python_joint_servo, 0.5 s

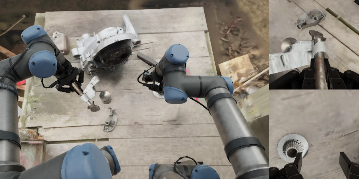R joints 88 -94 125 -123 -79 -169, 420 -89 129, 4 18 -98, 23 96 18, 64. L joints -65 -86 -112 -95 83 162, 368 250 183, -31 -27 -91, -68 73 2, 17. Camera 72 1 979, 35 0 -94, 0 -100 0
right.servo_j([1.542, -1.643, 2.186, -2.142, -1.385, -2.947])
right.gripper.move(0.064)
left.servo_j([-1.141, -1.497, -1.963, -1.662, 1.449, 2.831])
left.gripper.move(0.017)

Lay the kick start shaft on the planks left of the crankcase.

right.servo_j([1.525, -1.518, 2.178, -2.225, -1.570, -2.938])
left.servo_j([-1.068, -1.754, -1.763, -1.700, 1.819, 3.477])
left.gripper.move(0.000)
